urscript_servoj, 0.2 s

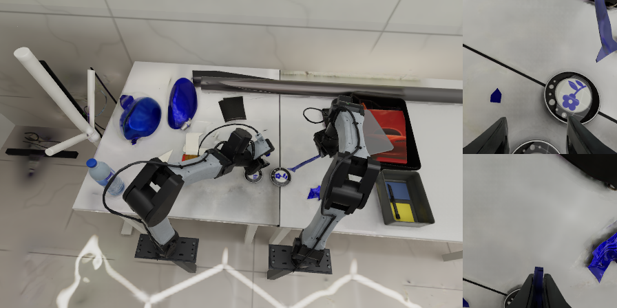R joints -11 109 94 -74 2 50, 354 -307 118, 1 -4 -100, -87 -49 1, 7. L joints -38 95 54 1 20 14, 319 -89 111, 36 -71 -61, -88 -47 3, 42. Camera -137 0 931, 50 3 -87, 8 -100 0
servoj([-0.1984, 1.9017, 1.6390, -1.2912, 0.0383, 0.8643]) # right
rq_move(236) # right
servoj([-0.6556, 1.6656, 0.9408, 0.0243, 0.3462, 0.2431]) # left
rq_move(145) # left

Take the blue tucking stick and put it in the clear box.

servoj([-0.2832, 1.8910, 1.6702, -1.3138, 0.0547, 0.6803]) # right
rq_move(255) # right
servoj([-0.6373, 1.5774, 0.8494, 0.0510, 0.2641, 0.1811]) # left
rq_move(132) # left
